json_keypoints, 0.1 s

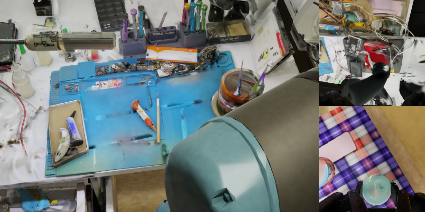R 232 -79 -131, -8 -13 -99, -85 53 0, 50. L 371 522 416, 48 -1 -88, 1 100 -1, 87. Camera -7 -3 845, 59 -5 -80, -13 -99 -4
{"right": {"points": [242.0, -63.4, -12.0, 262.1, -97.2, -130.7, 202.5, -59.9, -130.6]}, "left": {"points": [313.6, 523.3, 521.0, 371.1, 575.9, 415.2, 370.5, 468.8, 415.8]}}

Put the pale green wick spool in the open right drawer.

{"right": {"points": [241.9, -63.4, -14.2, 268.0, -100.8, -132.9, 196.8, -56.2, -132.8]}, "left": {"points": [313.6, 523.3, 521.1, 371.1, 575.9, 415.3, 370.5, 468.7, 415.9]}}
